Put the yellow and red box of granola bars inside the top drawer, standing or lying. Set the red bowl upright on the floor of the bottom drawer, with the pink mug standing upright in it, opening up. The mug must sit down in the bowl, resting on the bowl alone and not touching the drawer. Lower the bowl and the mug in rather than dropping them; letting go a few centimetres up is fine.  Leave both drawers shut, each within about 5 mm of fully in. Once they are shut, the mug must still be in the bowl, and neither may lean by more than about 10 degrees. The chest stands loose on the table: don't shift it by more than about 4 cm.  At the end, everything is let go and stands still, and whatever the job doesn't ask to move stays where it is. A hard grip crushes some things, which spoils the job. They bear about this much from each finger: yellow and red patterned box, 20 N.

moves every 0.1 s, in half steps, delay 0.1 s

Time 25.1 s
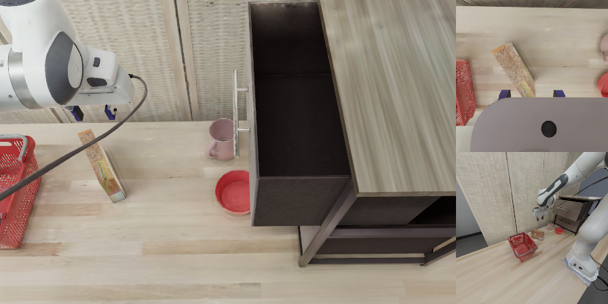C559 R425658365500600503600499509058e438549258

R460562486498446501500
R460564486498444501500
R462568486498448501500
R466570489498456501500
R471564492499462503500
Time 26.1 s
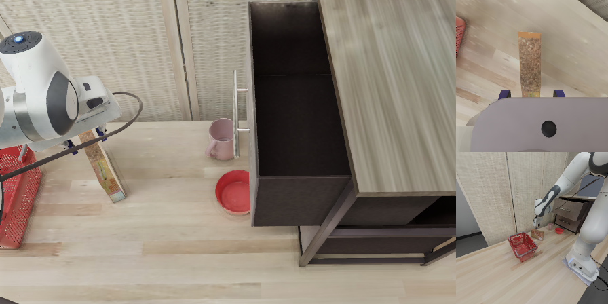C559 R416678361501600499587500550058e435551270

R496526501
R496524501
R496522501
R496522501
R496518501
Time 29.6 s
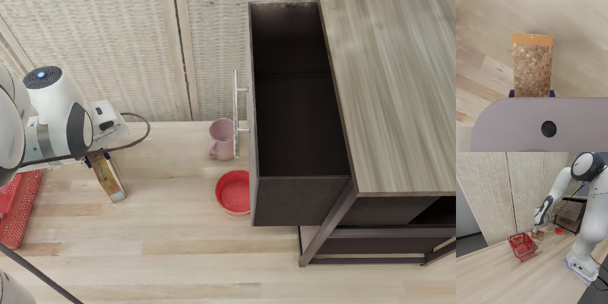C559 R415696361500600500586500551033e431557285

R501496497
R502496499
R502496499
R502496499
R502496499
R503462498
R508428497
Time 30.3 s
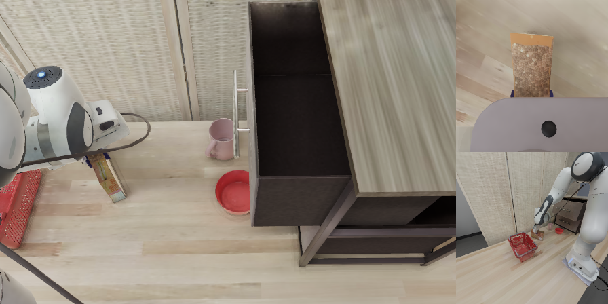C559 R416696361500600500586500551030e432556283

R527390497500504500500
R546366494503508501500
R567356490503514501500
R583358484503516501500
R588364481503516501500
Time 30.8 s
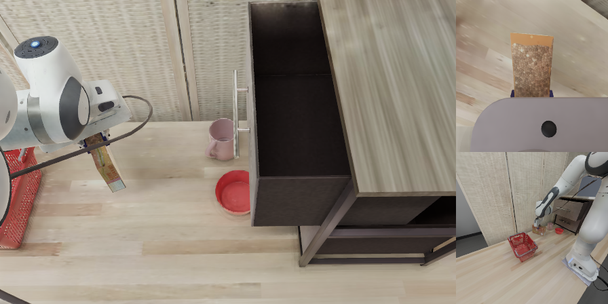C559 R423675362500600499589501546030e436551268

R588370481503516501500
R587374484502516499500
R587376487502516499500
R586376489503516498500
R587376491503516498500
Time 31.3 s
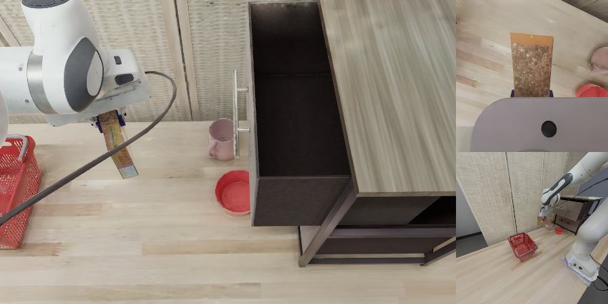C559 R440651359499600499594501535030e440549250

R586378492502516499500
R586378492502516499500
R588378495501516497500
R587380498501516497500
R588380500501516497500
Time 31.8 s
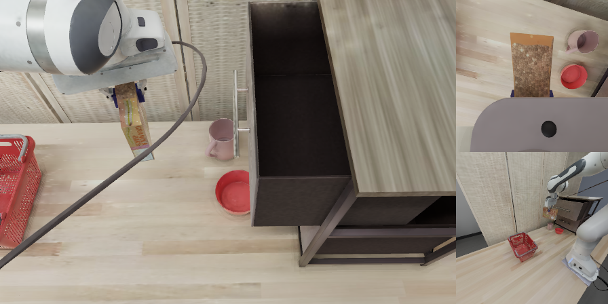C559 R456627356499600500597501525030e442550239

R589382502499516498500
R589382502499516498500
R590382503499516498500
R590382506499516498500
R592382509499516498500
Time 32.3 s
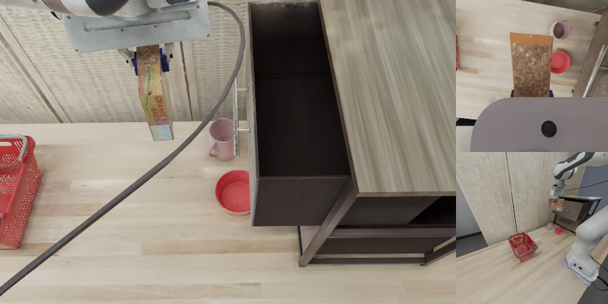C559 R471603353499600501599501514030e442550237

R594382513499518498500
R596384516498518497500
R590396520496516498500
R582408523496514498500
R559444528496508498500
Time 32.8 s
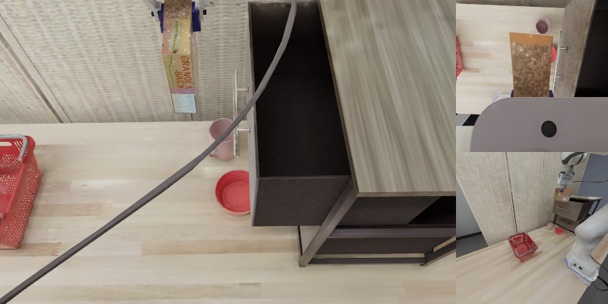C559 R486581350499600502600501503030e443550241

R537474531496504498500
R521496532
R513506527
R511508524
R510506522
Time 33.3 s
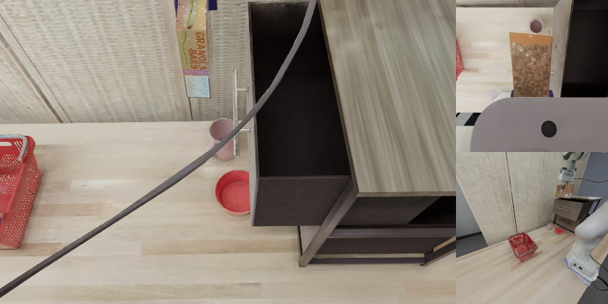C559 R489577352499600501600501501030e444549246

R509504518
R506504513
R503502508
hold
R496498501
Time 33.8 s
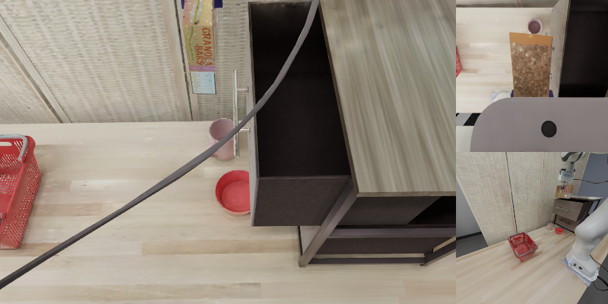C559 R491578354500600500600500501030e445549249

R496498501
R496498498
hold
hold
hold
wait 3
